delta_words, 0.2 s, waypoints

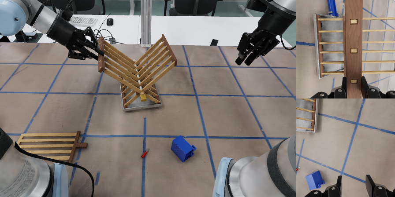R 321 345 511, -26 97 0, 92 25 29, 41. L -178 379 590, 70 70 13, 69 -71 13, 24. Camera 630, 1 72 70, 100 -1 0

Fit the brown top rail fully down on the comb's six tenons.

R right 0 tipaway 0 close 1 L right 4 down 5 away 1 close 24
